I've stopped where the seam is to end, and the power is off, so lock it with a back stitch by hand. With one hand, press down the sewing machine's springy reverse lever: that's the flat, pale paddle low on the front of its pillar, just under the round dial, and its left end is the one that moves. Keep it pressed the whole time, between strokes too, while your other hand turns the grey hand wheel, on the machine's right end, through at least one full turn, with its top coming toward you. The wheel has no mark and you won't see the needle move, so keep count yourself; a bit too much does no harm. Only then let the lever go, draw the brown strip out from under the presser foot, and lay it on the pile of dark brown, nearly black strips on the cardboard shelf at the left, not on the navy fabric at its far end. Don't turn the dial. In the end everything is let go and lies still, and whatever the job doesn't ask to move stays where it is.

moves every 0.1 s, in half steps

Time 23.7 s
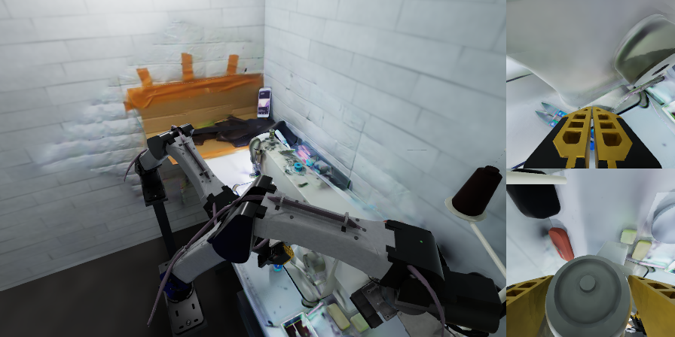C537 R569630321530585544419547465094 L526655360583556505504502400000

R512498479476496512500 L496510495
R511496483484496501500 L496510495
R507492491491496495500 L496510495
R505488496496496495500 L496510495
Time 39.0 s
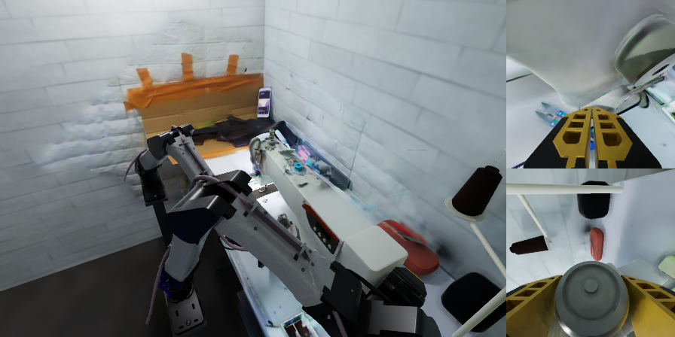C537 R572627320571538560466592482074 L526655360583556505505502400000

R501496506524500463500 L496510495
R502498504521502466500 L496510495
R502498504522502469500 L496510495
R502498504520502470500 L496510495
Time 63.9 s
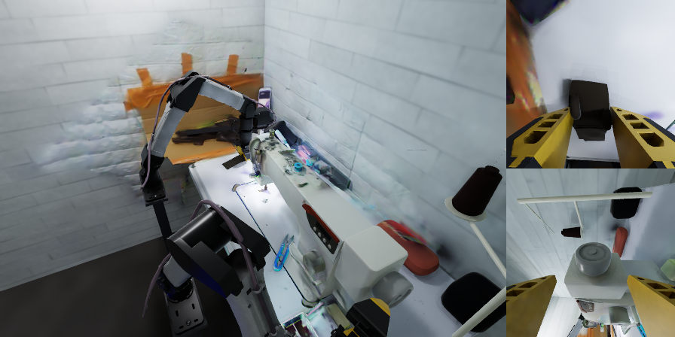C537 R556626307578496563503600503093 L486662491498600500554501416046

L494332518523500464500
L484334521523500464500
L472346524523502467500
L463354525522502469500
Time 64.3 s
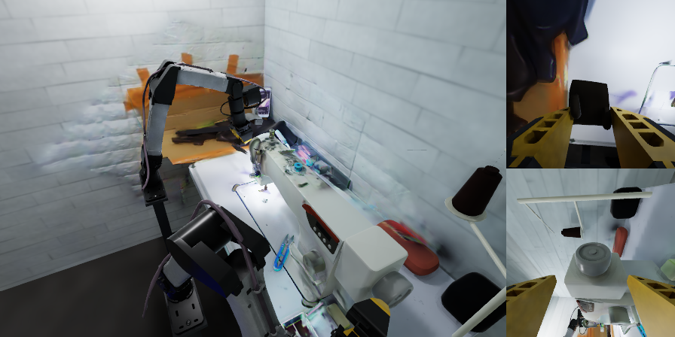C537 R556626307578496563503600503093 L484640493514599509554500416046

L454352527522502469500
L448350528523502467500
L441350530523504467500
L438352528523504467500
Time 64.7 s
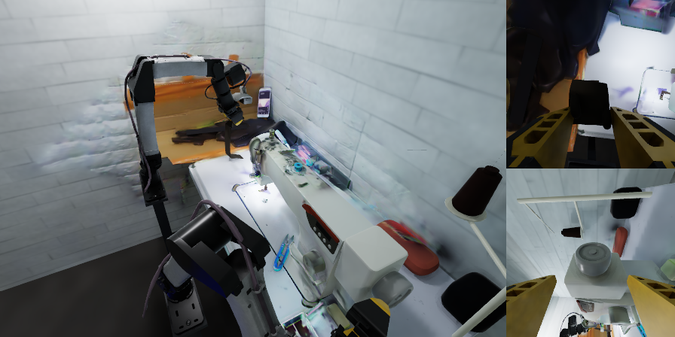C537 R556626307578496563503600503093 L475621498527594519556500417046

L428360530523506467500
L426362531524508466500
L413374531523510467500
L406388531522512469500
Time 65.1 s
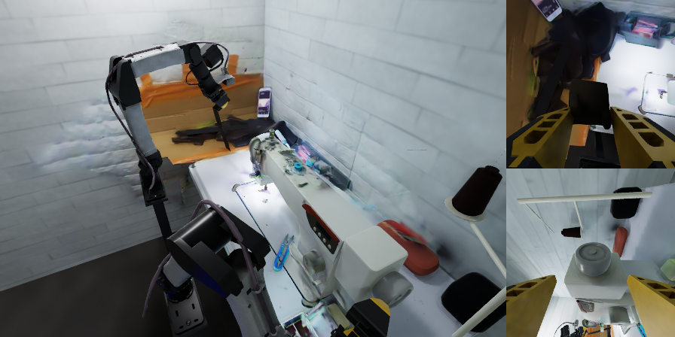C537 R556626307578496563503600503093 L461606505538588528559501419046

L397412534518514473500
L394432532516516477500
L394450529516520479500
L398458524516522479500
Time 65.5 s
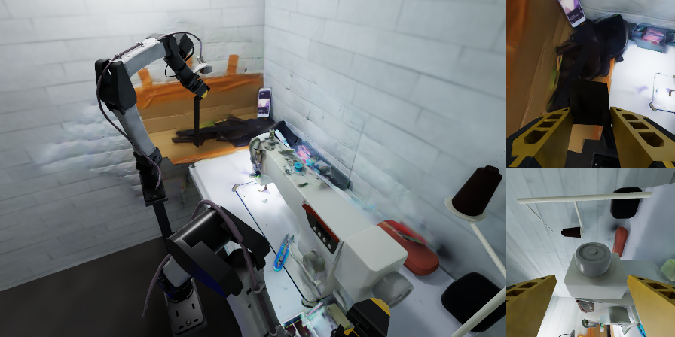C537 R556626307578496563503600503093 L440600515544584532562498421046

L400460524518524481500
L404458527520524480500
L408456530523526480500
L412452538525526481500
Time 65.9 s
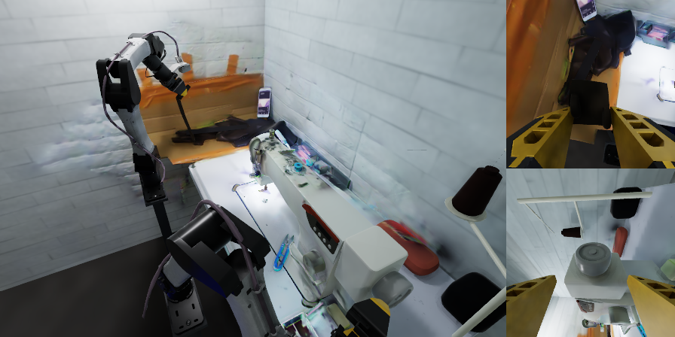C537 R556626307578496563503600503093 L419601520549582530561493421046

L428446538529524482500
L442444536532522484500
L466446524530520488500
L481448518527518491500
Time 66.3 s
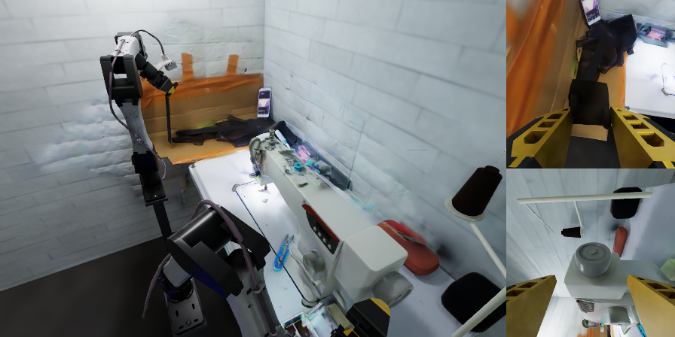C537 R556626307578496563503600503093 L407600526555578531557492418046

L497450510523514493500
L504452505522510494500
L506454502519508495500
L507456501518506493500
